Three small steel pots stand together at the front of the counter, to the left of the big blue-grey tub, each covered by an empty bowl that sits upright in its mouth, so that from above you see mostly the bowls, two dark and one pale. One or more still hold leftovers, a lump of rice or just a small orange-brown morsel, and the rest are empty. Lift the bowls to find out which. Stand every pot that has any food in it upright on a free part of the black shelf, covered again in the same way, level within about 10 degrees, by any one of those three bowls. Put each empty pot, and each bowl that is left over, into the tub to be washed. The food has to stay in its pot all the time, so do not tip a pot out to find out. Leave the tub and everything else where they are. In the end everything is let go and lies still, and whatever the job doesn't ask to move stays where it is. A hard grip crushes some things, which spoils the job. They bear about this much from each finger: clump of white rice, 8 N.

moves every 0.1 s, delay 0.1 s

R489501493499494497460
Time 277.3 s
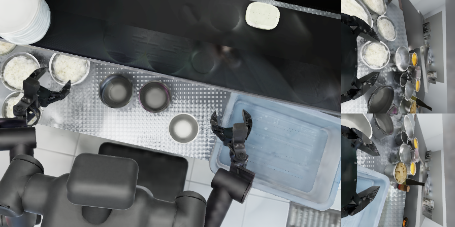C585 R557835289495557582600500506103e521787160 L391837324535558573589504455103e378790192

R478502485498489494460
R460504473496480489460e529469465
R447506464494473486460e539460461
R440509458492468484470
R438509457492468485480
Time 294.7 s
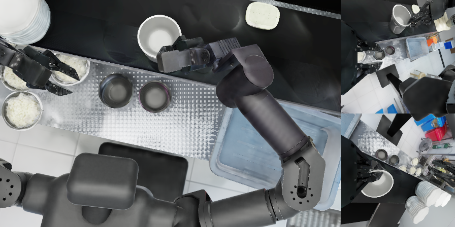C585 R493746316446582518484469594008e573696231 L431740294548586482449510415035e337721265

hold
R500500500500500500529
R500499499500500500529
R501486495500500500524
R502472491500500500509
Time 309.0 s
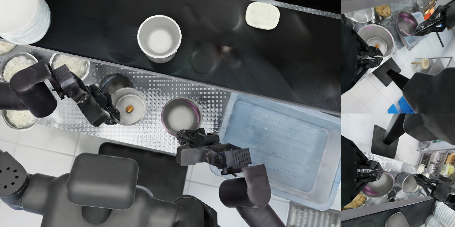C585 R506772259450582526506473596007e579734171 L453777273538586466423508436010e348738276

R489429511505499497494 L485427518502503499491
R491428512505499497494 L485431526502500499491
R490427511505500497494 L488435534503497498491
R488431517504499498494 L492453550502490498491
R487435523503497498494 L496469562501485499491
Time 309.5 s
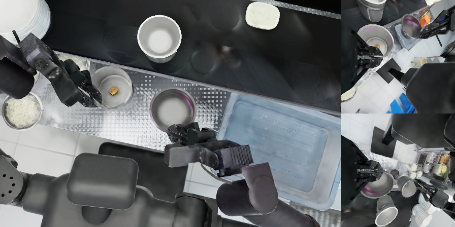C585 R499738263450582527503470595007e584714192 L445746288540586469426511434010e350727279

R488453536502494499494 L500490568500481500491
R489469546501492499494 L503502570500479500491
R493493552498492500494 L503509563499481500491
R494505554499492500494 L504508555499484500491
R497511541498494500494 L503516535499490500491e505496504
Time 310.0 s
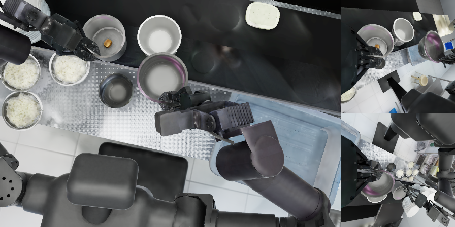C585 R494724286448582523490467594007e580696208 L445746322548586484452511413010e354725283

R498510528498496500494 L503524518500494500491e498500498
R499506513 L499523507
R500503504 L499519501
L499511499
L499505499
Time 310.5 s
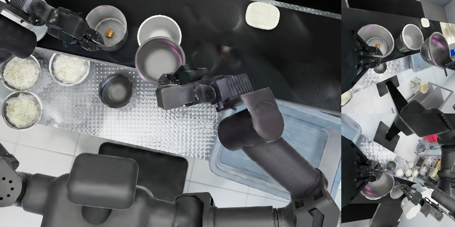C585 R494726293447582520487469594007e578695215 L446755326549586487457511411010e354726283

hold
hold
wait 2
L500500500500500500527
L500500500500500500527
L500487499499500500523
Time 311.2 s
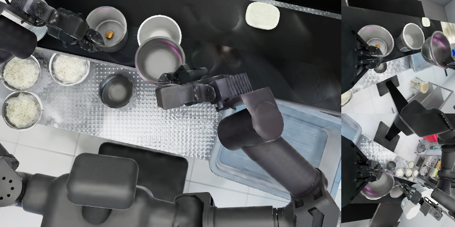C585 R493727293447582520487469594007e578694216 L446755326549586487457511411028e354725283

L499476497499500500508
R489501509 L496465495
R478501517 L492462491
R462503528499498500494 L479473481e480484483
R452503537 L466486472e466490470
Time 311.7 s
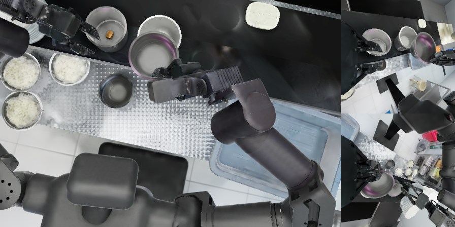C585 R485727300447582520487469594007e572690224 L442742321549586485456509411035e351721279

R445504541 L453494466
R444504541500498499494 L449497461
R446504540 L451499462
R449504538 L455500466
R462515528500499501494 L467500475
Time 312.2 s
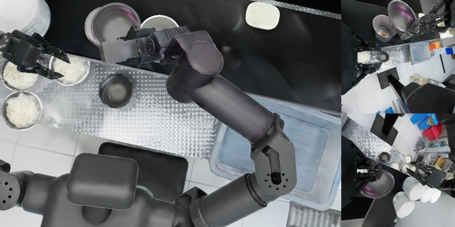C585 R459729321447583519484469594007e554684246 L420740302549586485456510411035e335720261

R474525519 L476500484
R489535509 L488500492
R496540503 L495500497
R500532498
R502521498
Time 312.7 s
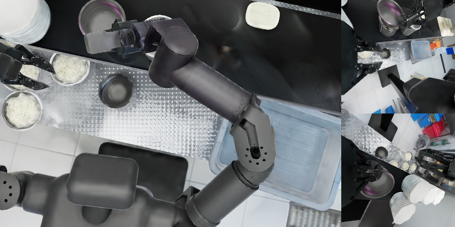C585 R452744326447583518484469594007e547688254 L414740298549586486457510410035e330720251

R501508500
R501503500
hold
hold
R501499500500500500529
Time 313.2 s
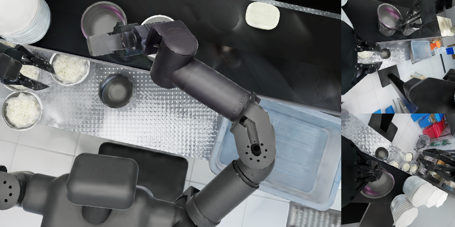C585 R452746326446582518484469594007e548689255 L414740298549586486457510410035e330720251

R501499500500500500529
R501486496500500500524
R502473491500500500509
R499467481501497500500
R497471473501493500500
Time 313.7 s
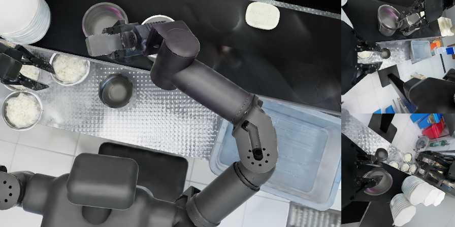C585 R452738322446582517482469593035e549687252 L414740298549586486457510410035e330720251

R492488455500486500500
R488502440500480500500
R488526440500481499500
R489542448500486500500
R494561463499493500500
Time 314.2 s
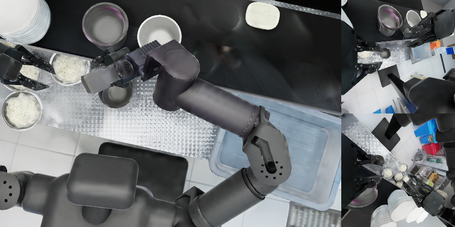C585 R447741299443582504459468585035e554687248 L414740298549586486457510410035e330720251

R497570477498498499500
R500575485
R500576488498502499500
R499578487498503500500
R499577486497502499500
